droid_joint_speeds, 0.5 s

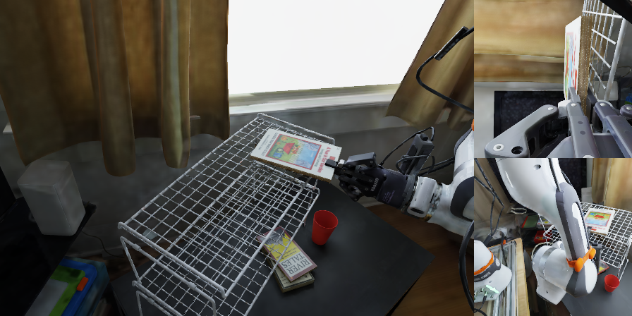R joints 1 31 -27 -151 117 78 96, 483 19 422, 75 66 1, 2 -1 -100, 10. Camera 39 451 869, 72 -32 -61, -35 -93 7

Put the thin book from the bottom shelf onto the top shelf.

[0.00, 0.11, 0.04, 0.05, 0.06, 0.00, -0.02, 1.00]
